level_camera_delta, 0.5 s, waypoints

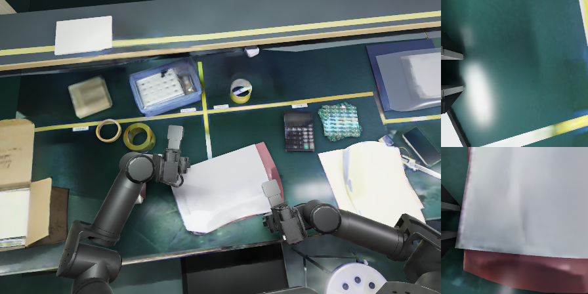R 179 939 32, -4 99 12, 95 0 32, 24. L -149 935 227, 2 96 28, 100 1 -9, 31. Camera 960, 0 95 30, 100 0 0

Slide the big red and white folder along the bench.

R537500525497476498501 L493505395491470499499
